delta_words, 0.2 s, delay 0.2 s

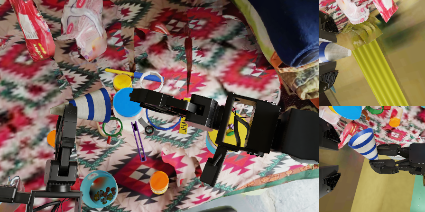R -43 556 225, -93 21 31, -26 -95 -14, 29. L -205 606 217, 4 -12 99, 46 -88 -12, 37. Camera 865, 0 94 35, 100 0 0

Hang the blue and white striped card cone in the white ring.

R right 0 tipaway 0 close 1 L right 12 down 1 away 3 tipaway 4 cw 2 tipright 8 close 37
